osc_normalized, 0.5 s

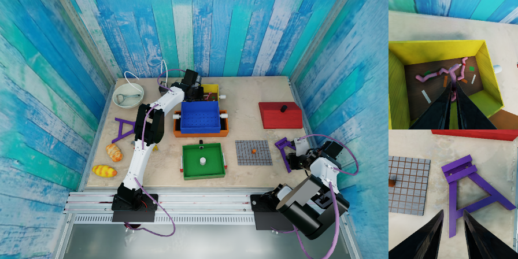R 194 -409 52, 50 5 -86, 10 -99 0, 32. L 568 13 63, 51 -40 -76, -22 -92 33, 8. Camera -108 22 852, 49 3 -87, 1 -100 -2

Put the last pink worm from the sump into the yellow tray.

[0.000, 0.000, 0.000, 0.000, 0.000, 0.000, 0.30, 0.003, 0.010, -0.003, 0.004, -0.003, 0.008, 0.85]
